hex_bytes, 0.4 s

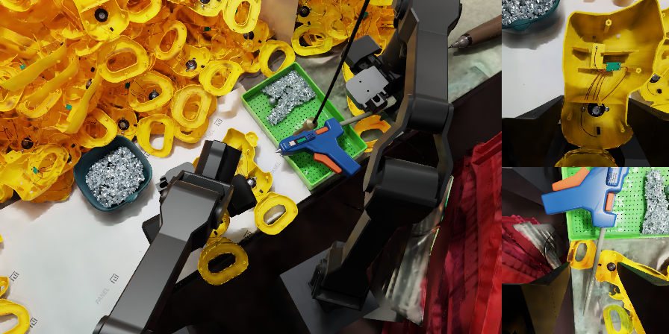R 230 717 370, -5 100 -6, -53 3 85, 58. L -93 768 170, -13 97 19, 88 2 48, 66. Camera 852, 0 95 32, 100 0 0

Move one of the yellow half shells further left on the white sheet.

80080080080080080055C89C51F7E67F880F7F15CE
